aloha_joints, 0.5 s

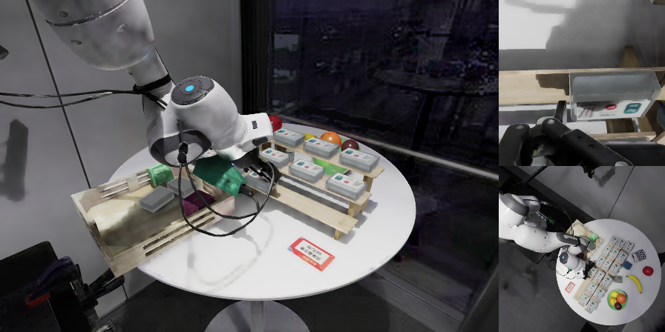R joints -40 30 37 -132 19 194 -34, 654 -49 68, 59 10 -80, -9 99 6, 83. Camera 200 -490 453, 60 64 -49, 73 -69 -1
[-0.696, 0.530, 0.652, -2.308, 0.338, 3.388, -0.601, 0.99]

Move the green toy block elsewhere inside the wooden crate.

[-0.699, 0.503, 0.661, -2.323, 0.343, 3.379, -0.595, 1.00]
